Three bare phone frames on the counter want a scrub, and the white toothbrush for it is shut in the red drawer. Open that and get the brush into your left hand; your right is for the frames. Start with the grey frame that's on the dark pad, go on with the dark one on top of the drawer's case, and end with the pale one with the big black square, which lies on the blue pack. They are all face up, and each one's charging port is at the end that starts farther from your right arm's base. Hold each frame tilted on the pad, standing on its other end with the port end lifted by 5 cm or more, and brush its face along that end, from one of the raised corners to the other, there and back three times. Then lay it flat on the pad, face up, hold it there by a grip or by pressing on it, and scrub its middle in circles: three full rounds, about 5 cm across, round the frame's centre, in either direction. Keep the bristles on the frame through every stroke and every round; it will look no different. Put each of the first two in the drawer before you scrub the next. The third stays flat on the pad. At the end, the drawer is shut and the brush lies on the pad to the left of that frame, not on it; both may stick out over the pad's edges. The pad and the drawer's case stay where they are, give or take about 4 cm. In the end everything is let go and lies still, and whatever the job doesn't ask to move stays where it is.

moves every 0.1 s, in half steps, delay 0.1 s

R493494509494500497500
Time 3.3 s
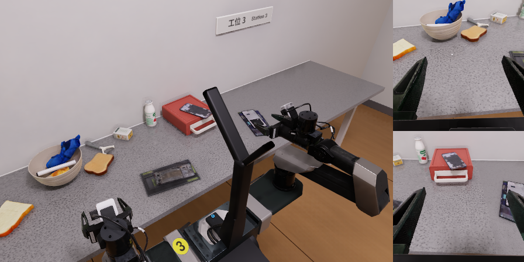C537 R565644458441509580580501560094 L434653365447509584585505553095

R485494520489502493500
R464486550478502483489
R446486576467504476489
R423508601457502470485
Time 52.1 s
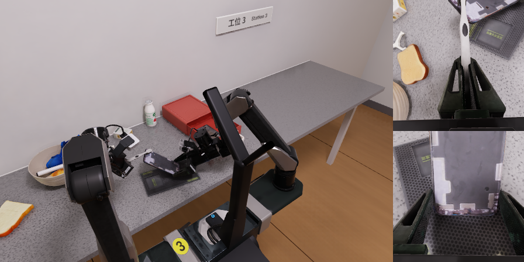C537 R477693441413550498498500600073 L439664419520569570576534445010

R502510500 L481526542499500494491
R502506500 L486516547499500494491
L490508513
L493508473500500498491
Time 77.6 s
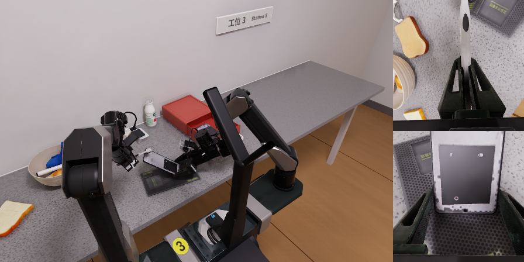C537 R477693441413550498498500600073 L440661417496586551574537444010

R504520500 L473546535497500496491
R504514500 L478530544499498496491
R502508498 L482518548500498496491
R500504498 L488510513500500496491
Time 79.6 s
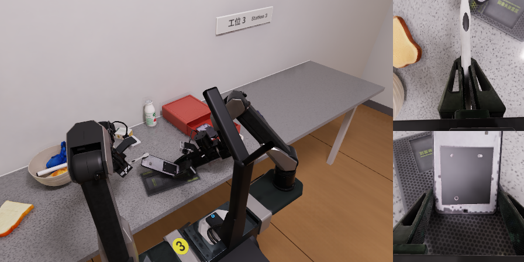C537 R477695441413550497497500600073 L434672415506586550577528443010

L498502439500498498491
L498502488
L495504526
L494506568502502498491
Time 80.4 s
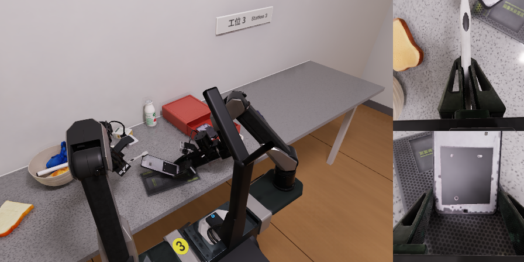C537 R477695441413550498497500600073 L432673425508585551578527444010

L502504472500502498491
L501506430
L497504411500500498491
R500502500 L496502421
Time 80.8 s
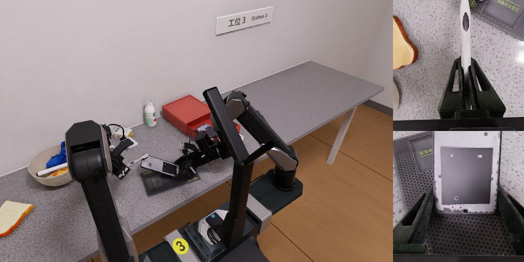C537 R477695441413550497497500600073 L433674417510586551578525442010

L498502439500498498491
L498502488
L495504526500498498491
L494506566
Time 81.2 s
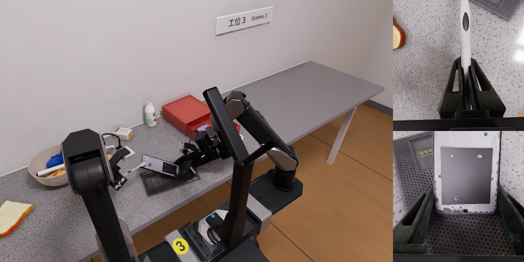C537 R477695441413549497497500600073 L433674409510586551579524443010

L495508588500502496491
L496508580
L496508560
L501506510498500498491
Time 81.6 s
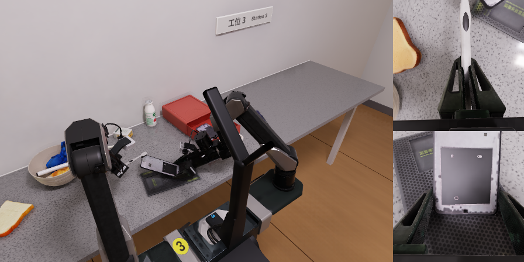C537 R477695441413549498497500600073 L431675424512585552579524443010

L501504474
R500492500501500492490 L506496467
R500480500502500484490 L509484479
R522476499502500472490 L528476485500500496491
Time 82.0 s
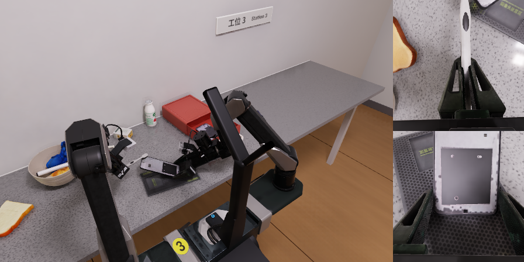C537 R477696441415553497497500600073 L432675421512586550579522443010

R540470499502502468490 L546474484499500494491
R561470498502500466490 L575486483495500489491
R571472497502500466490 L591498483492500487491
R552480501504500470490 L601506480490502487491
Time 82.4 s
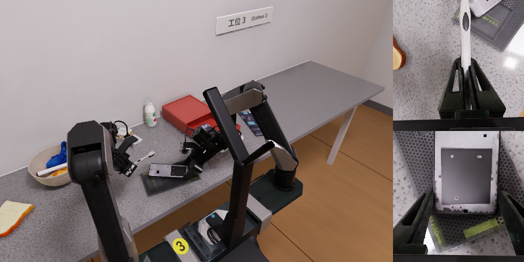C537 R491697440437578498498501600073 L445672418517586548582514445010

R526486499503500474490 L601506480490502485491
R506496501503500476490 L597508482492504485491
R504510500502500472490 L593512483492504487491
R502516500501500480509 L566528490492502487491
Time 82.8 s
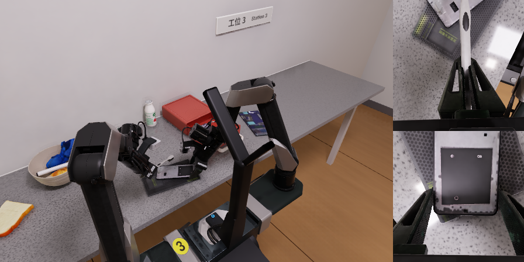C537 R494695441450586499498500600074 L461673415525587542584502445010

R502520500501500490500 L541542495493502489491
R502514500 L514554498493500491491
R502506500 L506550501493500493491
R502502498500500498490 L500542500495500495491
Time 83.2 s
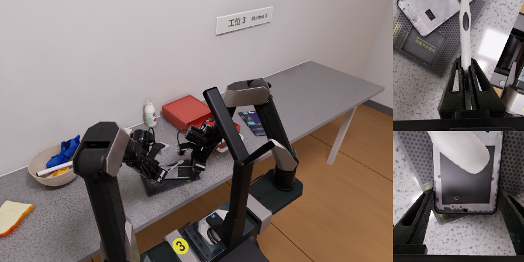C537 R494698441455589499498500600074 L469680415531587539583495445010

L498534502497500496491
L498520500
L498508500
hold
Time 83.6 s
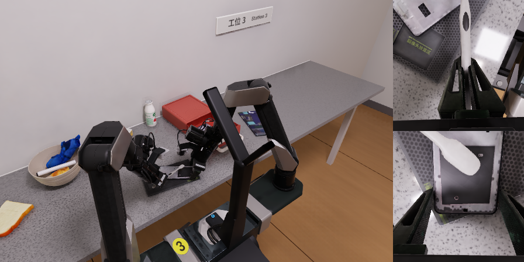C537 R494698441455589499498500600074 L469686415533587537583492445010

hold
hold
L500512500498498498491
L500522500497498496491
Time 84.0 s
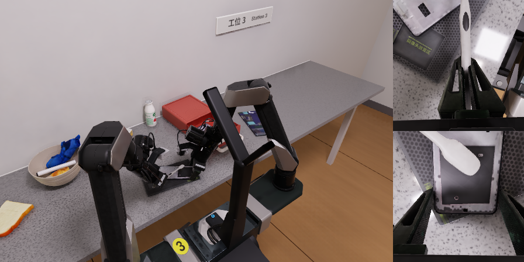C537 R494698441455589499498500600074 L469686415533587537583492445010

L502534498495498495491
L500538498494498497491
L500532496
L500526496
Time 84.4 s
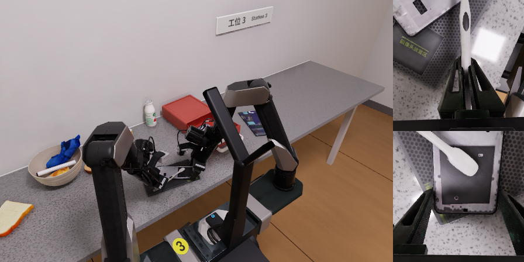C537 R494698441455590499498500600074 L469691416535586536583489446010

L491514477
L483504458494500501491
L465502455492500503491
L454502466
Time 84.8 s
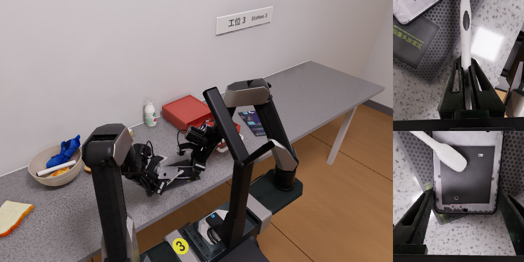C537 R494698441455590499498500600074 L467693410535587534583488446010

L445504491
L445504505496498501491
L456500529
L468500544496496501491
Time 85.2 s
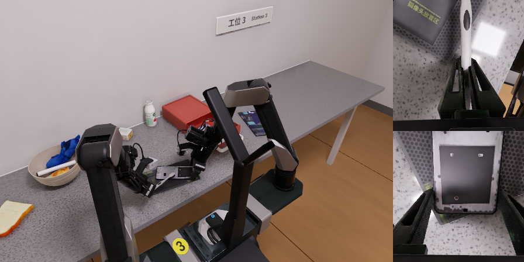C537 R494698441455590499498500600073 L458693410535588533583488446010

L492502551
L510504552
L532504536498502502491
L547502526
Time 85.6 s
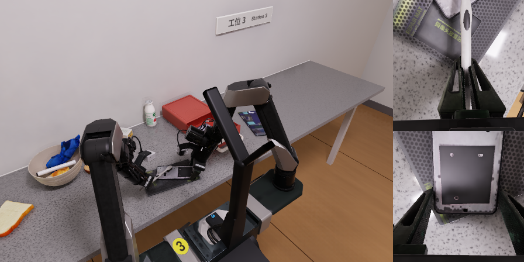C537 R494698441455590499498500600073 L457693419534588533584487447010

L554500505496504501491
L554498489
L544500469
L534502454498504502491
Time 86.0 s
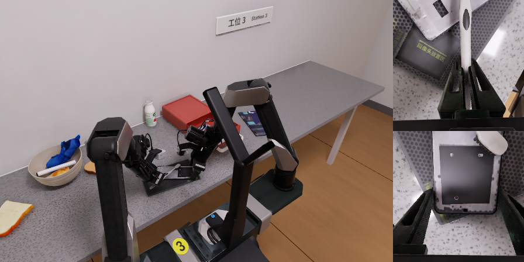C537 R494698441455590499498500600073 L467693419533589530584486447010

L509502447
L491500446498502502491
L469498458
L453500470498498502491
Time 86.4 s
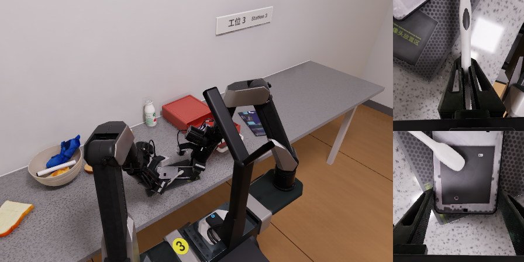C537 R494698441455590499498500600073 L466693410533590528583487446010

L446500493498498502491
L447502507496498501491
L456500531
L470500543498498502491
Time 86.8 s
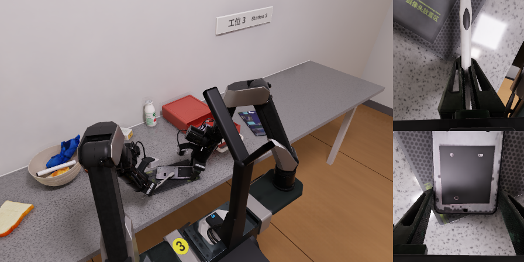C537 R494698441455590499498500600073 L458693410531591527583487446010

L492500549
L510502550498500502491
L531504538
L549502528498502502491
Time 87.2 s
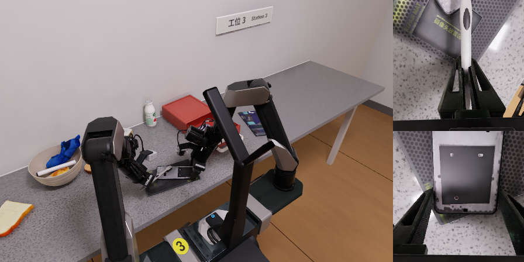C537 R494698441455590499498500600073 L457693419531591527584487448010

L554500505
L556498489498504502491
L542500467
L534502456498504502491
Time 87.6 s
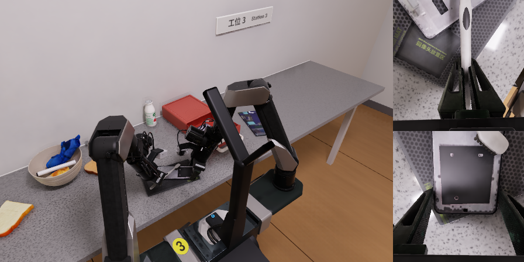C537 R494698441455590499498500600073 L467693419530592525584487447010

L508502449
L491500446496502501491
L469498458
L453498470
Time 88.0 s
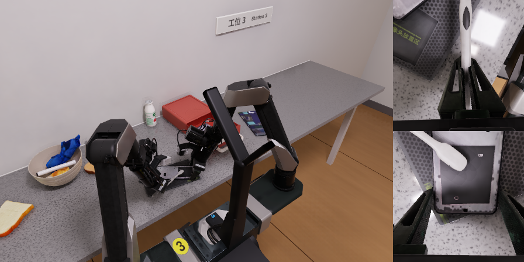C537 R494698441455590499498500600073 L467694411529593523583487446010

L447500491498498502491
L447502507
L458500531498498502491
L468500542
